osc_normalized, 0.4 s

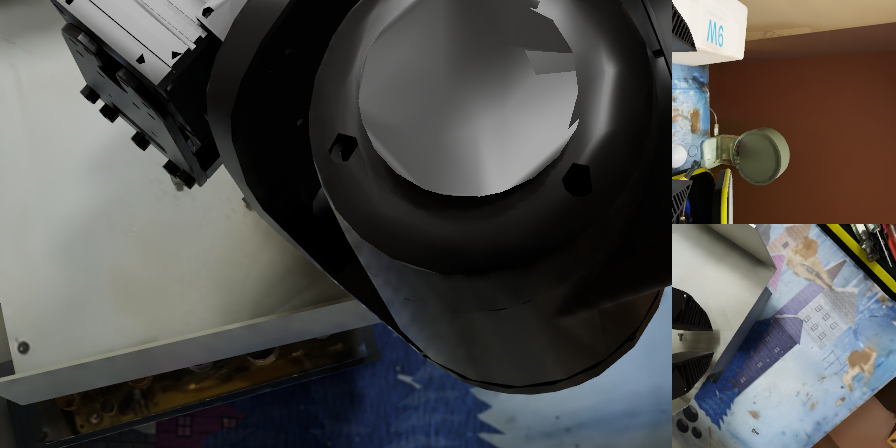R 316 8 119, 1 -1 -100, -73 -68 0, 17. L 471 223 213, 95 -16 -28, -17 -99 0, 94. Camera 152 -18 854, 18 3 -98, -8 -100 -4

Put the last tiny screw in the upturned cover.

[-0.036, -0.340, -0.025, -0.001, 0.014, -0.216, 0.52, 0.000, 0.000, 0.000, 0.000, 0.000, 0.000, -1.00]
